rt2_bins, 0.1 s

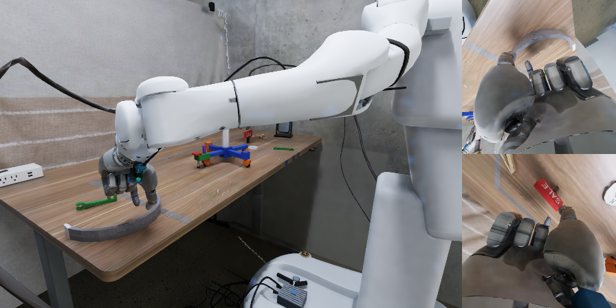R 650 -315 92, -2 -26 -97, -100 6 0, 28, tips -49 -143 233, -46 -178 233, -20 -142 134, 1 -143 131, 21 -149 123. L 440 567 57, 0 0 -100, 100 2 0, 26, tips -65 147 218, -64 182 219, -32 149 122, -11 151 120, 9 157 112. Camera -16 916 329, 50 -82 -27, -85 -52 0

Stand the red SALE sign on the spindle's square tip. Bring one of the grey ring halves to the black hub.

0 129 127 125 128 127 128 171 128 128 128 128 128 128 128 128 128 128 128 128 128 128 128 128 128 124 128 127 126 181 128 128 128 128 128 128 128 128 128 128 128 128 128 128 128
